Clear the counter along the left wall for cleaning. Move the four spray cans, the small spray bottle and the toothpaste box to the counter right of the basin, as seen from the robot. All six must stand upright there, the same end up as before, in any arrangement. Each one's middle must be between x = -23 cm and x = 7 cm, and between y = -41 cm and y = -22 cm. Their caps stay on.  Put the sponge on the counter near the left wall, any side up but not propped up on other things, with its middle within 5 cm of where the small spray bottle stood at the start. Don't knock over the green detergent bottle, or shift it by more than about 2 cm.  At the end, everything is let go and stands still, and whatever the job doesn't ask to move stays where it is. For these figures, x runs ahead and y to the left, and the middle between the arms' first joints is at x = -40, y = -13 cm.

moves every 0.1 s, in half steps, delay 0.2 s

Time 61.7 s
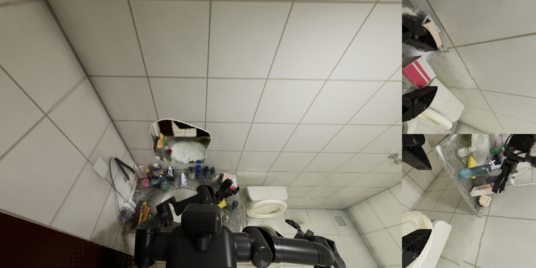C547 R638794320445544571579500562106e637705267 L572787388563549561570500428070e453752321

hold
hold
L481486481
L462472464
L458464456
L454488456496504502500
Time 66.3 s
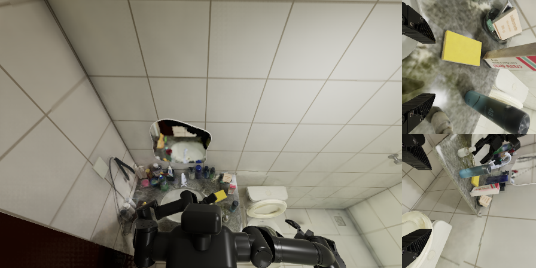C547 R638794320445544571579500562106e637705267 L534818357553579531551500414094e425751316

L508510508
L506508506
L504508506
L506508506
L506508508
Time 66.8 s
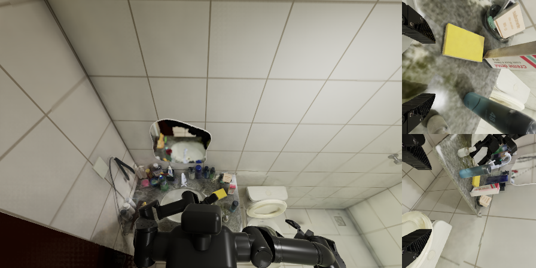C547 R638794320445544571579500562106e637705267 L536821358552579531551500414094e428752316

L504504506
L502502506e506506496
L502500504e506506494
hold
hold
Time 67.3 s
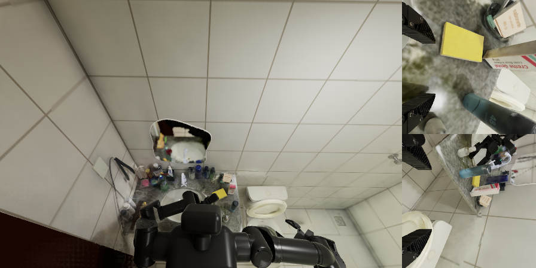C547 R638794320445544571579500562106e637705267 L537822359553579532551500414093e429752316

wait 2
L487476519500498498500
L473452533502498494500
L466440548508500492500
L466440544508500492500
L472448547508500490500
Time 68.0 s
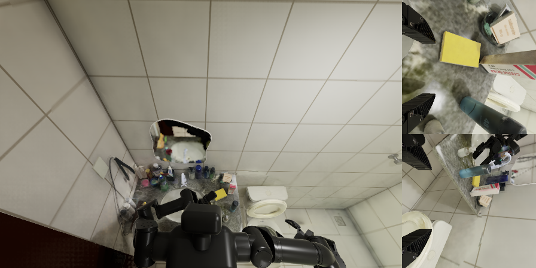C547 R638794320445544571579500562106e637705267 L533815364555577533551499414093e425750317

L478456553508502490500
L485478533504500496500
L495492514e498502496
hold
hold
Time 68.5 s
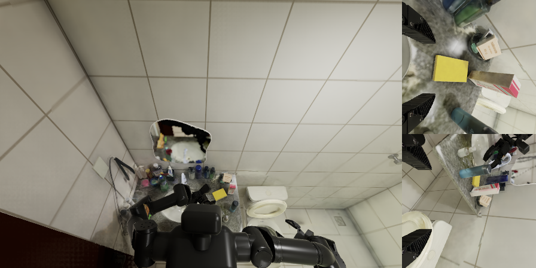C547 R638794320445544571579500562106e637705267 L528807372559572535551500414093e418746318

hold
hold
L518522507
L533542515
L533548513
L518534509
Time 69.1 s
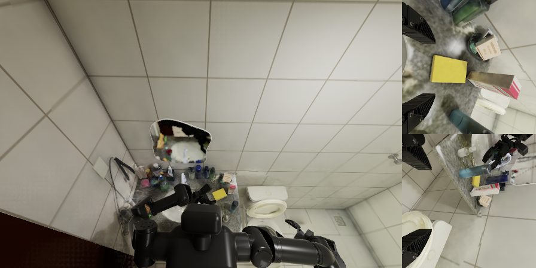C547 R638794320445544571579500562106e637705267 L532810374560572535551500414093e421747318

L515526511
L517522513
L515520511
L512516509
L508514508
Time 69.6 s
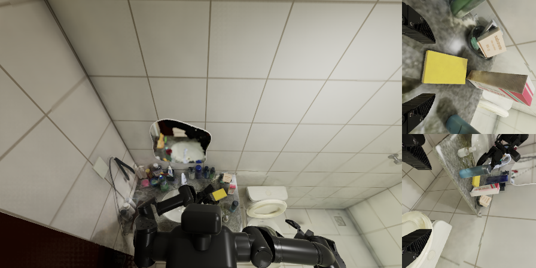C547 R638794320445544571579500562106e637705267 L537817376560572535551499414093e428750319

L508510508
L506510508
L506508506
L504508506
L504508506
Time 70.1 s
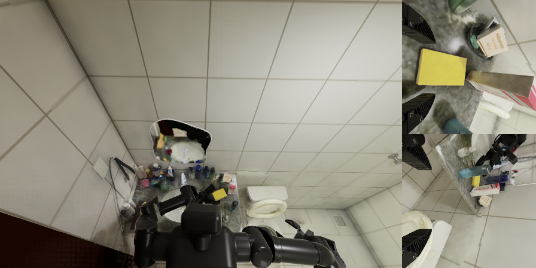C547 R638794320445544571579500562106e637705267 L539820378560572535551500414093e431750320

L504506506
L502502504
hold
hold
hold
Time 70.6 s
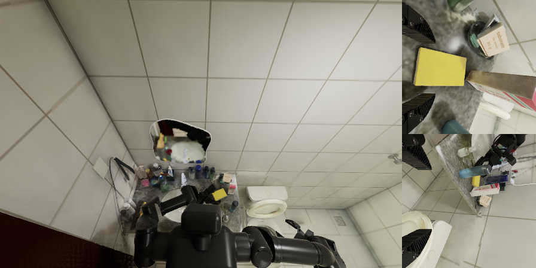C547 R638794320445544571579500562106e637705267 L540821378560572535551500414093e432750320

L498500502502500500460
L500500500502500500460
L498502498500500500460
L500500498500500500460
L500502500500500500460
L500500500500500500460
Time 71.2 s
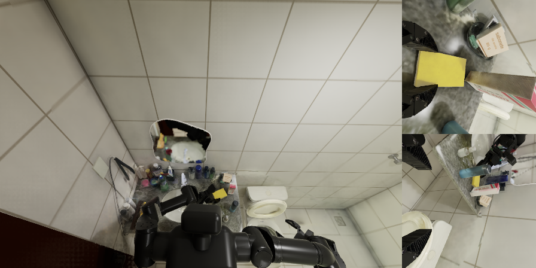C547 R638794320445544571579500562106e637705267 L540821379560572536551500414063e431750320

L500500498500500500460
L468478493500502500490
L437458487
L438458499
L462468502
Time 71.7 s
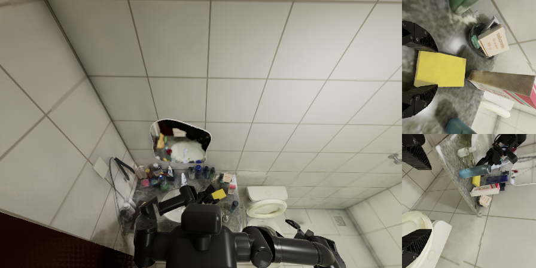C547 R638794320445544571579500562106e637705267 L536819377560572535550500414063e428749319

L474478501
L478482505
L482484505
L484486505
L488488503
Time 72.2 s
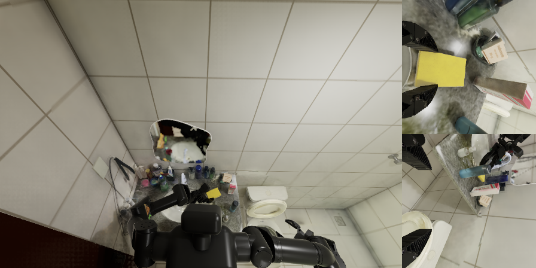C547 R638794320445544571579500562106e637705267 L526813377560572535550500414063e418746318

L490488504e494502492
L492490504e494504492
L492492502
L490494500
L494494500
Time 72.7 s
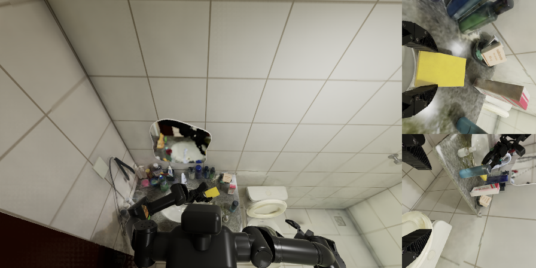C547 R638794320445544571579500562106e637705267 L523811377560572535550500414063e415745316

L498496500
hold
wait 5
L500494492498482502490
L499490486496468506490
L503486474494466504490
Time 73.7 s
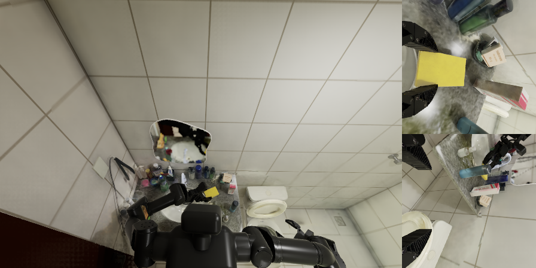C547 R638794320445544571579500562106e637705267 L521810378556573539556501417063e416747314

L493486478494464502490
L483488479494464500490
L475488479496464500490
L465490479496464500490e521536433
L461492478496464500490e519534429
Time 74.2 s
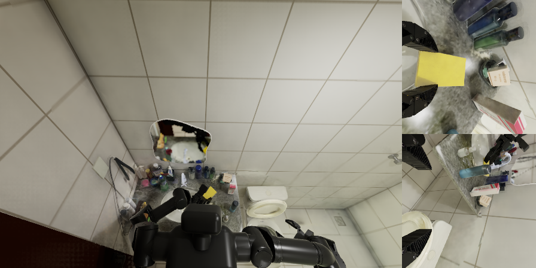C547 R638794320445544571579500562106e637705267 L517807373540576551578501437063e421755306

L451494476498462498490
L447494478500462498490
L439496477498462498490
L435496477500462498490
L459498486500478500490
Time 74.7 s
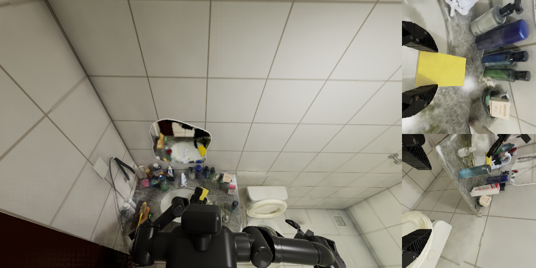C547 R638794320445544571579500562106e637705267 L504805368520577560595500468063e423761289

L461500486500482500490
L439496489502472500490
L451500486500476500490e504502446
L451500486500478498490e509502442
L439498485502472498490
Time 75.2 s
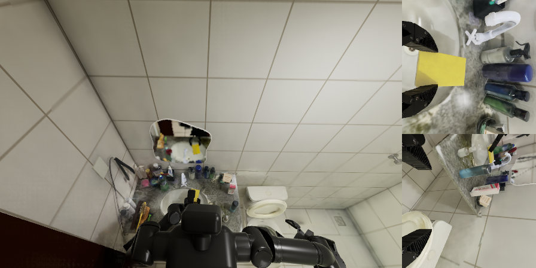C547 R638794320445544571579500562106e637705267 L489804364504576564600501493063e421761276

L443502486502476500490
L445502486502478500490
L433500487502472500490e508494444
L439502487502474502490e516496445
L441504487502476500490
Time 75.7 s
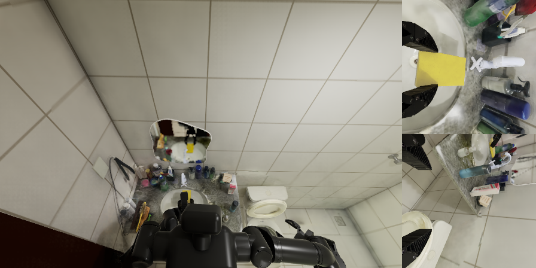C547 R638794320445544571579500562106e637705267 L474803361489575565599500516062e421760263

L431506487502474500490
L433506489502474502490e516492453
L435506489502474502490e528496455
L433508489502474500490
L434508491502474500490
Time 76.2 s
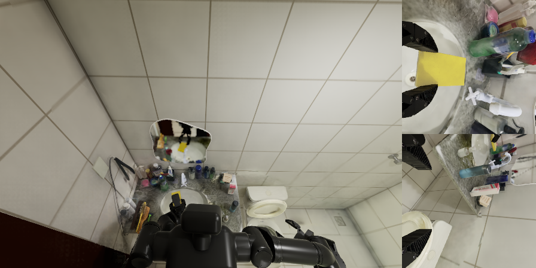C547 R638794320445544571579500562106e637705267 L458804359474573563592500538062e423758252

L434510497500474500490
L430512499500472502490
L436510503502474502490e528504489
L438512507500474500490e532510499
L432512513500470500490
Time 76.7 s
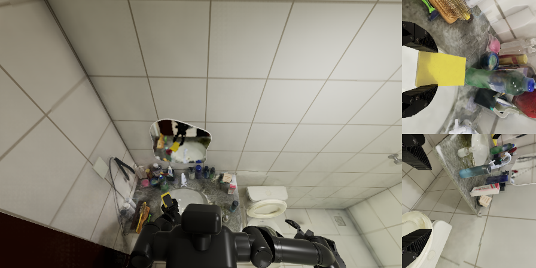C547 R638794320445544571579500562106e637705267 L441806358460572557581500558062e427758248

L441506517502474502490
L445504522502474500490
L439504529500470500490
L453500526500476500490
L455500530502476500490
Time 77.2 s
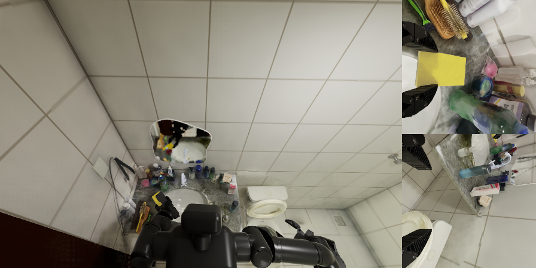C547 R638794320445544571579500562106e637705267 L425809362447572544564500577062e434761253

L445504534502470500490e509518562
L455500530502476500490e498512554
L457500534500476500490
L448504538500470500490
L458502536502476500490
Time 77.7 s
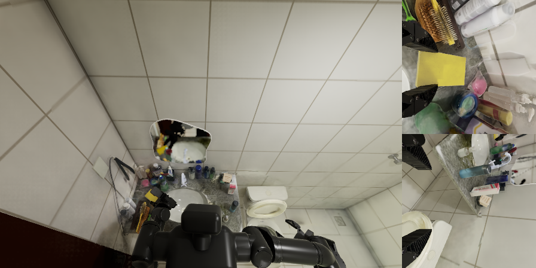C547 R638794320445544571579500562106e637705267 L415809368439572533548500588062e436765264

L461510530500480500490
L461520528500480500490
L463518528500480500490e494498552
L475514521500486500490e488496541
L485516515
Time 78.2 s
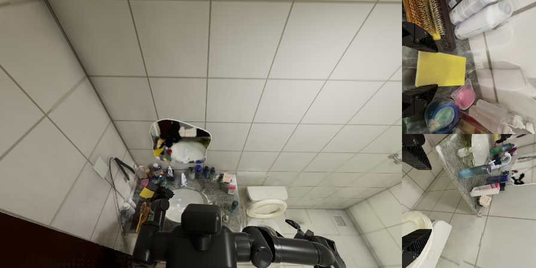C547 R638794320445544571579500562106e637705267 L403813376433572519527500596062e440766277

L494522506
L494522502
L496516502
L496512502e484498505
L498510502e482496505
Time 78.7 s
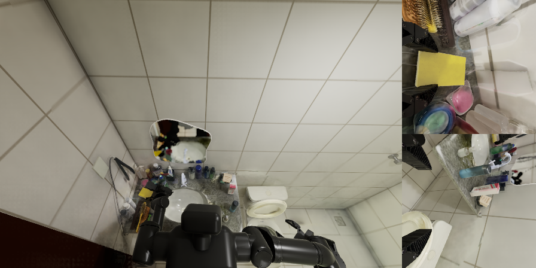C547 R638794320445544571579500562106e637705267 L400818378432572517525500597062e438766282

L496508502
L498510504
L498510504
L498506502
hold
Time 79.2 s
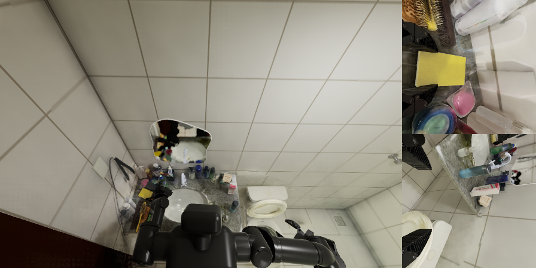C547 R638794320445544571579500562106e637705267 L399820378432572517524500597062e436765282

Le490498502
Le490498502
hold
hold
hold
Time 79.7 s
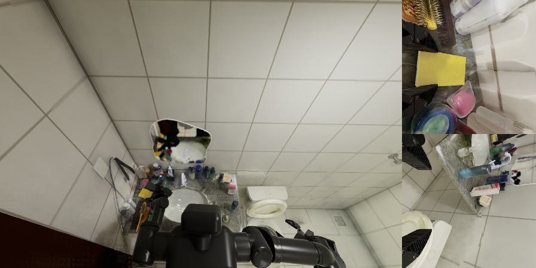C547 R638794320445544571579500562106e637705267 L398820378432571517524500597062e435765282

L502502500500500500515
L500502500500500500515
L500500500500500500513
L498498500500500500505
L500500500
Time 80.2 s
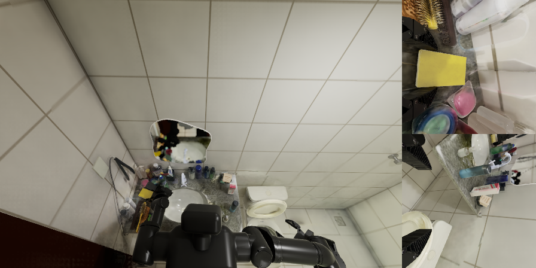C547 R638794320445544571579500562106e637705267 L399821378432572517524500597073e435765282

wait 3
L510466500
L520432497
L507414486504504508500
L493412468507506518500
L486424445505502520500
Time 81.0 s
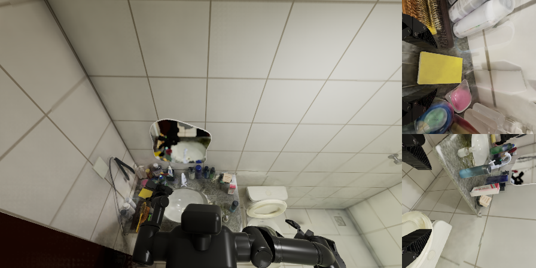C547 R638794320445544571579500562106e637705267 L401808378430569519526500597076e436765279

L481430435505500520500
L483432429505498518500
L487432426503496516500
L487434426503494512500
L485434427502492510500
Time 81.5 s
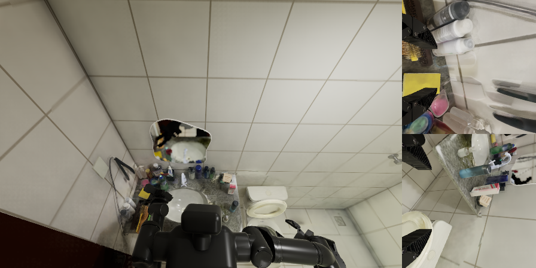C547 R638794320445544571579500562106e637705267 L397790364420556522526500597076e441766266

L484454445502494508500
L484478465500496504500
L485488477
L487490481500498504500
L489492484
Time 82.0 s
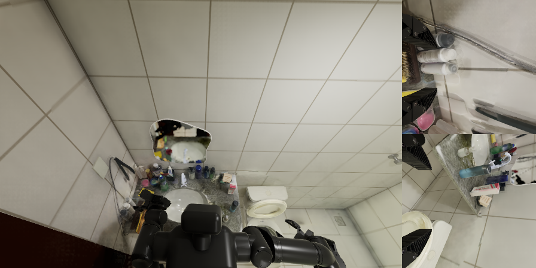C547 R638794320445544571579500562106e637705267 L393778351415549519522500598076e446764255

L493496488
L493494488500498502500
L493496488
L494494490
L492494490
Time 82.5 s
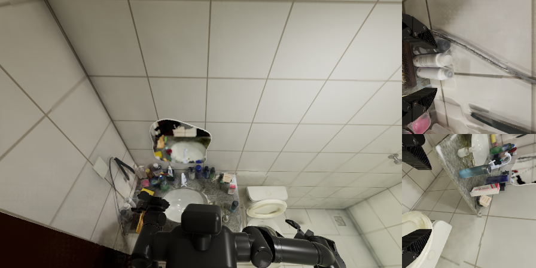C547 R638794320445544571579500562106e637705267 L391776348414548518521499598076e446763253

L494496492
L496500494
hold
hold
hold
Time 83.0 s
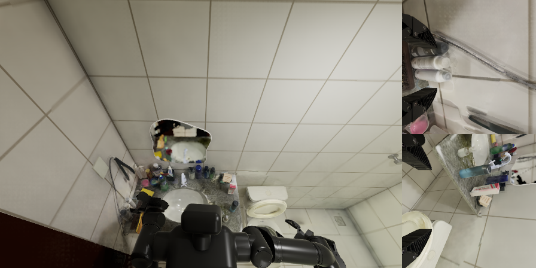C547 R638794320445544571579500562106e637705267 L390775347414548518520499598076e445763253

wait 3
L482510499500490502466
L464522498500480502466
L456528498500476500474
L458526498500476500491
L474516499500484500500
L480512499498492498500
